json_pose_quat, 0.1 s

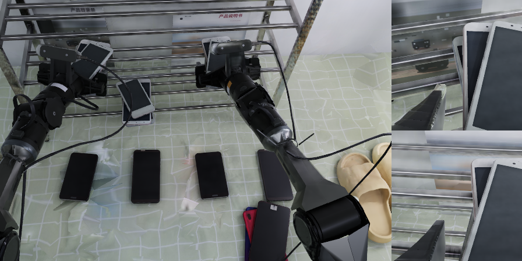R 599 -160 240, 89 10 -45, 12 -99 2, 100. L 600 167 238, 87 -23 -43, -26 -96 -2, 101. Camera -2 5 903, 53 -11 -84, -10 -99 6
{"right": {"position": [0.599, -0.160, 0.240], "rotation": [0.022, -0.850, -0.056, -0.523], "gripper": 0.100}, "left": {"position": [0.600, 0.167, 0.238], "rotation": [0.064, 0.837, -0.117, 0.531], "gripper": 0.101}}

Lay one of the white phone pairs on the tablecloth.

{"right": {"position": [0.599, -0.165, 0.239], "rotation": [0.022, -0.849, -0.056, -0.525], "gripper": 0.078}, "left": {"rotation": [0.066, 0.836, -0.120, 0.531], "gripper": 0.079}}
